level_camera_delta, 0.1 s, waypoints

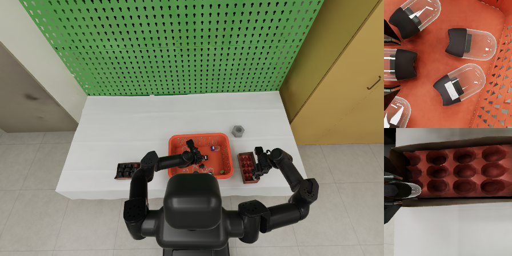R 407 1304 429, 2 100 -6, 100 -1 3, 23. L -16 1382 557, -7 98 18, 92 0 38, 52. Camera 1403, -2 85 53, 100 2 0

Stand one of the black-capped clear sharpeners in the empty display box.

R499500499500499500531 L500500500500500500461
